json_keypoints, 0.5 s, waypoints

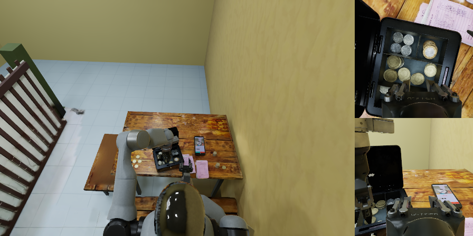R 501 -56 122, 95 -1 -30, -1 -100 0, 39. L 524 82 49, 0 0 -100, -88 -48 0, 36. Camera -117 16 1252, 66 0 -75, 3 -100 3
{"right": {"points": [386.2, -54.7, 157.7, 501.2, -26.7, 122.0, 500.4, -86.1, 122.2]}, "left": {"points": [523.5, 82.6, 169.0, 498.9, 68.8, 49.0, 548.5, 95.8, 49.0]}}

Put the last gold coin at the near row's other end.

{"right": {"points": [386.2, -54.7, 157.7, 501.2, -26.6, 122.0, 500.4, -86.2, 122.2]}, "left": {"points": [523.8, 82.1, 162.4, 499.4, 68.4, 42.5, 548.4, 95.1, 42.4]}}
